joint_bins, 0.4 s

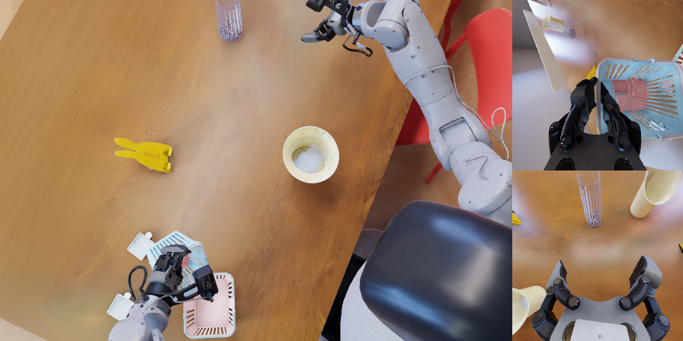R joints -66 -57 111 -85 -54 -29 61, 539 -484 223, 78 13 -61, 17 -99 0, 121. L joints -3 -24 16 -97 100 -19 31, 451 175 251, 27 -75 -61, -52 42 -74, 2. Camera 288 103 1368, 11 -16 -98, -81 -59 0

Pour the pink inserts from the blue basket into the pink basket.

128 128 128 128 128 128 128 255 129 130 129 130 137 139 132 0
